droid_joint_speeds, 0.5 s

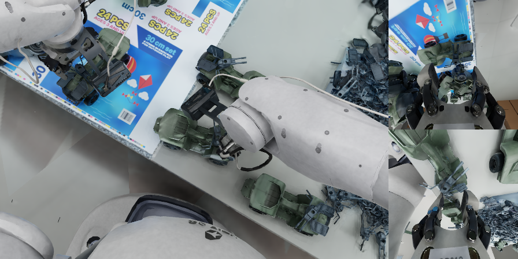R joints 44 -91 -47 -106 51 4 50, 316 -15 97, 0 0 -100, 89 -46 0, 41. L joints -57 -42 75 -111 61 -56 2, 358 338 139, 0 0 -100, -89 46 0, 80. Camera 136 71 857, 23 0 -97, 33 -94 8

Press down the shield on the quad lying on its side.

[-0.04, -0.02, -0.02, 0.00, -0.02, 0.01, -0.03, 0.68, 0.00, 0.00, 0.00, 0.00, 0.00, 0.00, 0.00, 0.38]
